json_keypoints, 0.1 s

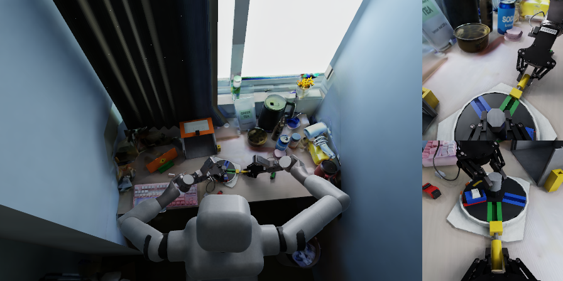R 425 -175 22, 11 80 -59, 99 -14 -1, 17. L 439 -45 61, 42 -80 -42, -88 -47 2, 26. Camera -105 27 1335, 50 -1 -87, -5 -100 -2
{"right": {"points": [411.3, -270.8, 92.7, 406.4, -172.4, 21.9, 442.6, -177.6, 21.6]}, "left": {"points": [388.3, 51.3, 111.2, 419.0, -56.2, 61.6, 459.6, -34.3, 60.9]}}

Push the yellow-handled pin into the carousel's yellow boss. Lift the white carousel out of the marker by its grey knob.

{"right": {"points": [412.0, -271.5, 93.0, 415.8, -174.4, 22.0, 435.6, -177.3, 21.9]}, "left": {"points": [421.2, 65.5, 111.6, 429.6, -44.3, 61.3, 461.2, -37.1, 61.3]}}
